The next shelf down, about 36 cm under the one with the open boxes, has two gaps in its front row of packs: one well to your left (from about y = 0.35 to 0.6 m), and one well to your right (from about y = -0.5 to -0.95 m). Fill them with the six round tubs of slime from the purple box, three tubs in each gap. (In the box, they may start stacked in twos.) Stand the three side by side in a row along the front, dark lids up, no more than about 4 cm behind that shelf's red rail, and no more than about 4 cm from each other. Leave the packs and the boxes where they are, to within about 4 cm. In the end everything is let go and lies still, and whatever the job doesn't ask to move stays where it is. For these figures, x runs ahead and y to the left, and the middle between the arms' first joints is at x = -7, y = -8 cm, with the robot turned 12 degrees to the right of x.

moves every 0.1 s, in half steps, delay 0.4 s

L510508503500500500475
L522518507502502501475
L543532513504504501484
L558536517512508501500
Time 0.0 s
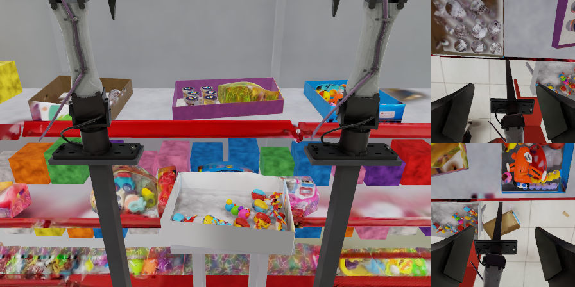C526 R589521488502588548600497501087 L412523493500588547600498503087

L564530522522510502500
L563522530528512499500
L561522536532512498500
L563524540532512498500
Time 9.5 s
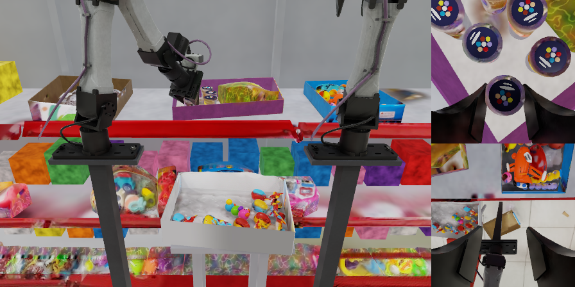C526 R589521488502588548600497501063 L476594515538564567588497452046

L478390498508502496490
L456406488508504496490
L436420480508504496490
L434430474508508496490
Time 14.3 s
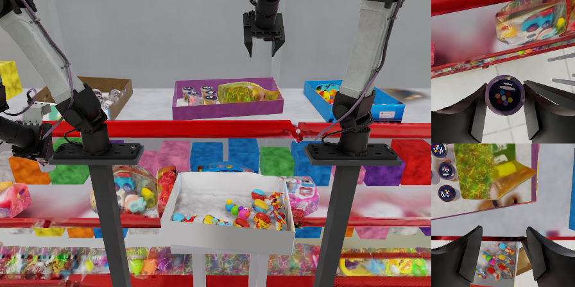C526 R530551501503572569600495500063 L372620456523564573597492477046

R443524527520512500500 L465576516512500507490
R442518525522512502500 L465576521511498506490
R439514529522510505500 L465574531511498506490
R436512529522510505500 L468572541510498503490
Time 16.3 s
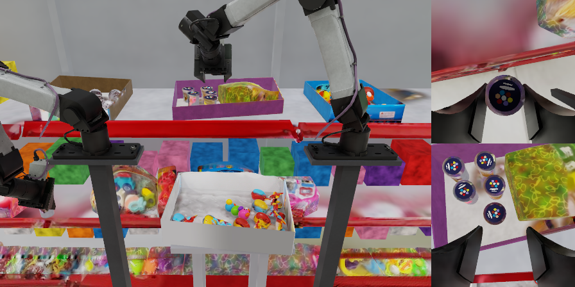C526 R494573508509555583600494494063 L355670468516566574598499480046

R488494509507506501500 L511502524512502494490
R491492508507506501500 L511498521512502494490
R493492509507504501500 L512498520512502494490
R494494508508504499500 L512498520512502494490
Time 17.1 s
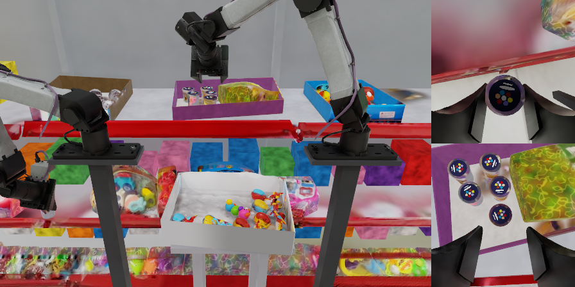C526 R492574509508554584600495493063 L354672470515566574598499480046

R502500501 L503496502
L507500498
L505500497
L505500497
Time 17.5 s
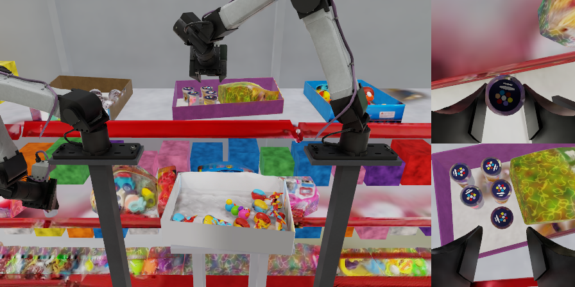C526 R491573510510552585600495492063 L355672473517562577598499480046

L505500497
L505500497
L505500497
L505500497
L505500497
L505500497
L504500498
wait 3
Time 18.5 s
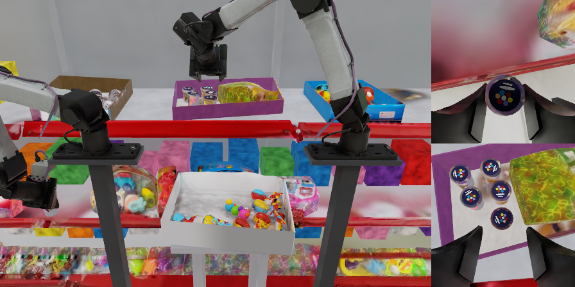C526 R491573510510551585599495491063 L355672473517561577598498480046

hold
R501516506500498500500 L505510527
R499532514500494500500 L509522553
R499540517500494500500 L510528569
R500556520498490499500 L507542572
R502564527498488499500 L491548572503496510490
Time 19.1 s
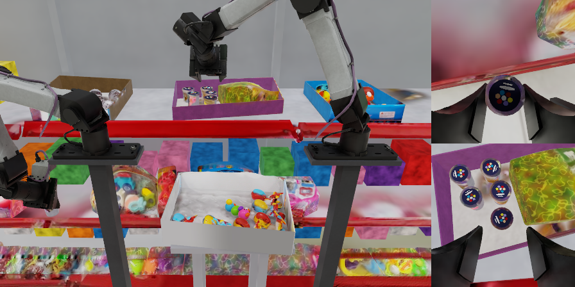C526 R491573510510551585599495491063 L356672473518561577598497480046

R503554525497490500500 L472538555503494512490
R499554527499490502500 L468540546503492515490
R496552528499490502500 L469540539503492515490
R497548520499490502500 L471534530503494515490
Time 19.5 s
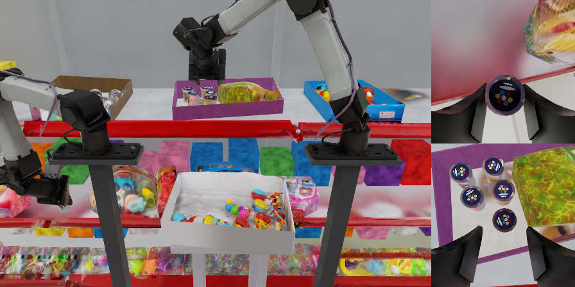C526 R490578512509551586600495493063 L363676483524561576597491477046

R501550518497492500500 L477530523503496512490
R502544517499492502500 L475522519503496512490
R501540518499494502500 L469520516504496514490
R503538515499494502500 L473518515503498515490
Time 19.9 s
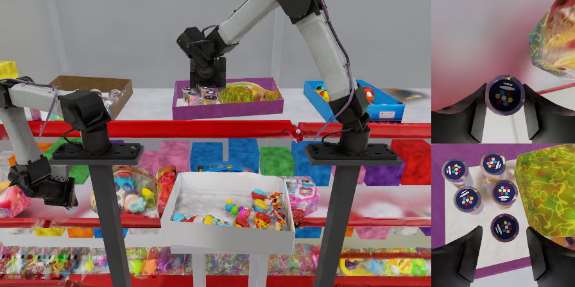C526 R490585516507551586600495495063 L364683489523561576597491478046

R503530512 L476514514504498514490
R503526510 L474508513504498514490
R503526510 L474508513503498515490
R505530509 L474508510503500515490
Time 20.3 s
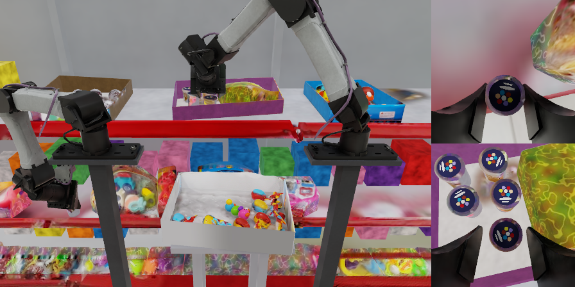C526 R490590518506551586600495496063 L365686490522561576597491479046

R507532511 L476508511503500515490
R505528509 L475508509504500514490
R505522507 L477506507503500512490
R505516504 L482506504500500510490
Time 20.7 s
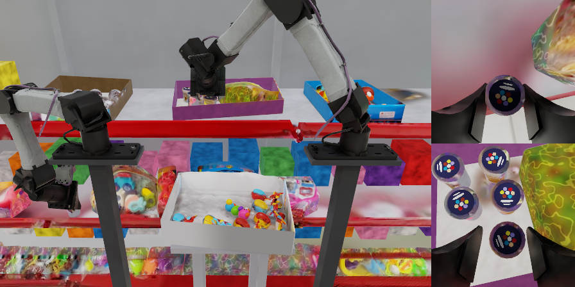C526 R490593519505550586600495496063 L365686490522561576597491480046

R503512502 L487506500498498509490
R503512502 L492506497498498506490
R506514502 L495506496
R507514501 L498506493
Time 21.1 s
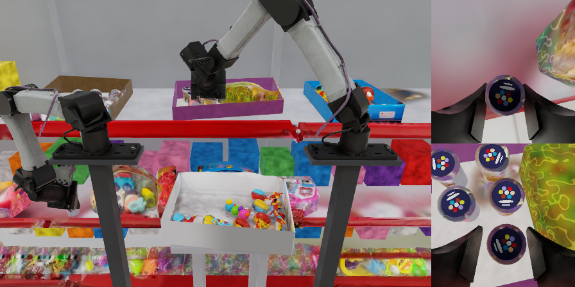C526 R490595520506551586600495496063 L363687492520560578598494479046

R506510499 L501506493
L501504493
L501504493
L501506493
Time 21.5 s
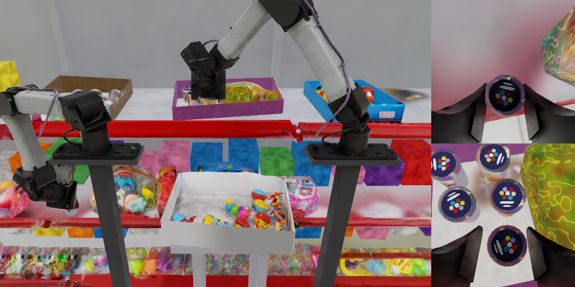C526 R490595521505551586600496497063 L362687492518560578598497479046

L501504493
L502504494
L504504495
L504504495
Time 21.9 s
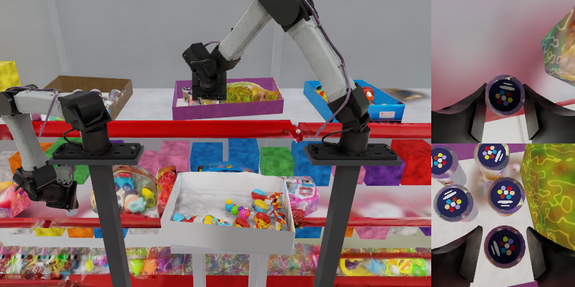C526 R491597521503551586600496499063 L362687492518560578598498479046

L504504495
L504504495
R500500500500500500471 L504504495498500499515
R500500500500500500471 L505504497498500499515
R500500500500500500482 L505502497498500499512
R500500500500500500490 L505490507
R500500500500500500490 L500484510507504498500
R500500500500500500490 L500484510507504498500
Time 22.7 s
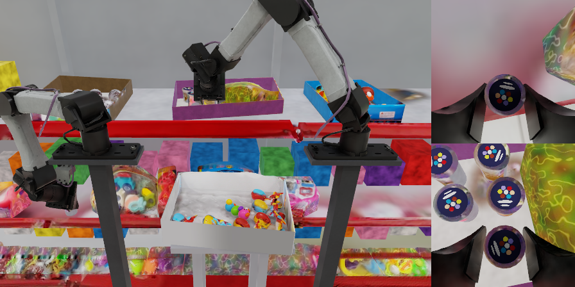C526 R491597521503551586600496499049 L361688492517561577598498480054

R500484500 L498484503507504498500
R500468500 L495484496507504498500
R500438500 L491486483
R500410500 L488486470
R500382500 L487484459
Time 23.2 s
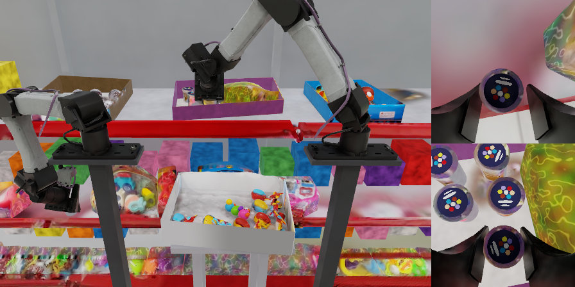C526 R491597521503551586600496499046 L362689490517563576598498481060

R493356505 L489484453
R491338508507500508490 L488476444
R495338506507500508490 L487466439
R526360500505498507490 L483452431
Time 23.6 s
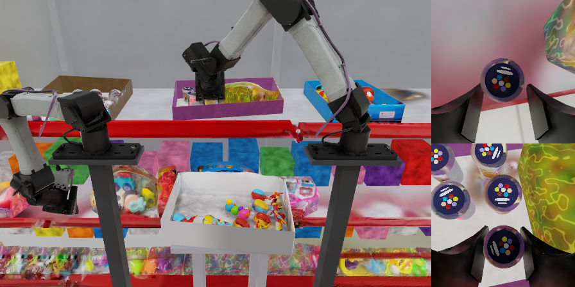C526 R492596520505553584600492499046 L361689487517562577598498481060

R553382494505494504490 L480438431
R579402491503492502490 L487420449503506500500
R590420489503490502490 L496408466504506501500
R584430490505488504490 L508398481504506498500
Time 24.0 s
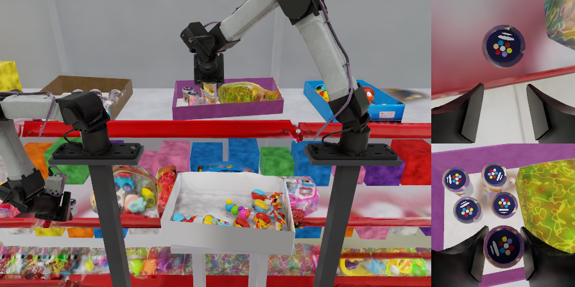C526 R491581521504553585600493499046 L359689477516562577598498481060

R574430490507486508490 L511398486504504498500
R567426492510486510490 L513400490
R566422494513486513490 L513400487
R565424492513486513490 L514400488
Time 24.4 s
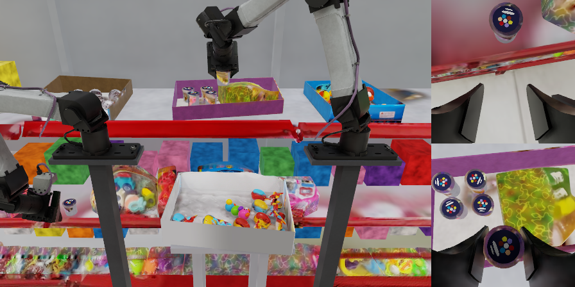C526 R504573518504555583600491502046 L357679467515563576598498482060

R566428491513484513490 L516400492504498498500
R564430490513484513490 L518400494
R566434488513484513490 L519402495505498497500
R562434486514484511490 L521402496505496497500
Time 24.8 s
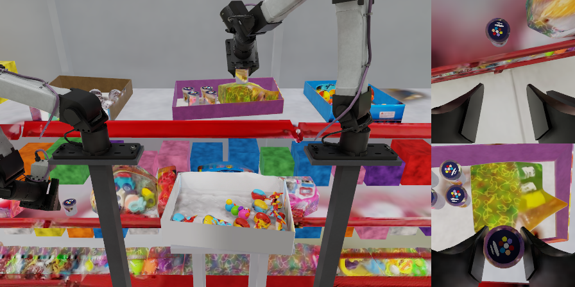C526 R517570515501557582599490506046 L359668465517563576598498480060

R561436484514484511490 L522402497504496495500
R560436481514484511490 L526402500504496495500
R561438477513484510490 L527402501505496494500
R562444473512484507490 L532404502503494492500
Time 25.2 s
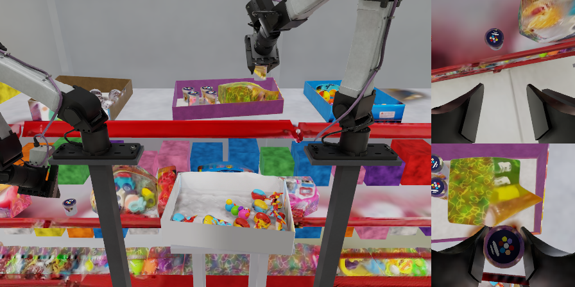C526 R533566511497557582599492510046 L363652463516563576598499480060

R564452467509484505490 L535406504503494490500
R564460461508482503490 L539406508504494488500
R563464458505484504490 L539408508504494488500
R562466454505482504490 L547408512503494487500
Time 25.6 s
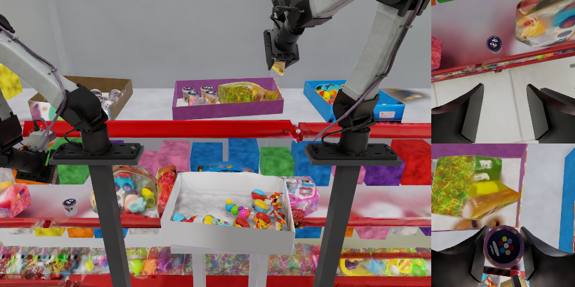C526 R546562508493555583599494512046 L365639463514563577598502481060

R558468452505482504490 L550410514503494487500
R558472449506482502490 L553410514502494484500
R554476448506482502490 L554414512502494484500
R551478448504482501490 L556416513502494484500
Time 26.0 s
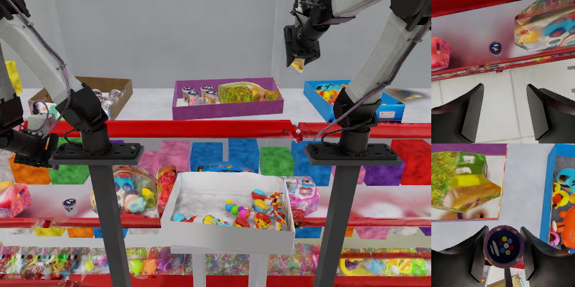C526 R560559503491554584599495514046 L368625463511563577599504483060

R549480447504482501490 L560418514501494483500
R548484446506484502490 L563420514501494483500
R546486445506484502490 L564422512499494482500
R543488445506482502490 L567426512499494482500
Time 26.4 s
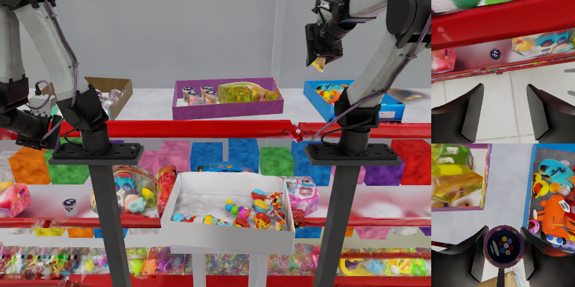C526 R574557497491554584599496514046 L372611465509562578599505485060

R541490448507482501490 L568430510498496480500
R537492450509482502490 L571434510495496481500
R534494450510482500490 L569438509494494482500
R533500452510482500490 L565436511492494484500
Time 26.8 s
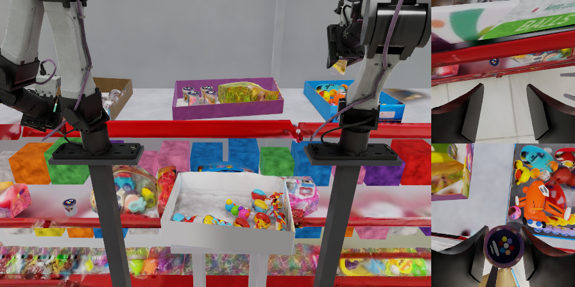C526 R588557489493555583599496511046 L377598468508560579599506485060

R532506456510482500490 L560436511494492485500
R529514460510482500490 L557438515493492487500
R530518462510484500490 L551432520495492491500
R528520464511484499490 L550432524495492493500
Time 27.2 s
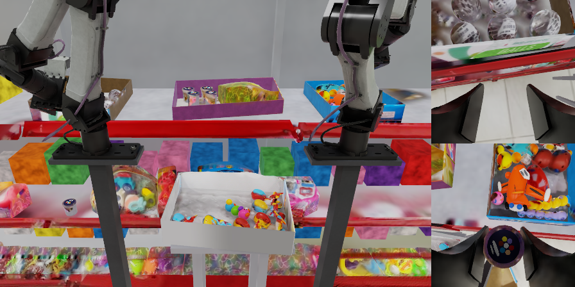C526 R600559480495555584600497508046 L386586471510559580599504484060

R528524468511486499490 L547432527497490495500
R527528473514486498490 L548438530497490495500
R526534477514488498490 L545440533497488495500
R523540477514488498490 L543444539497486498500
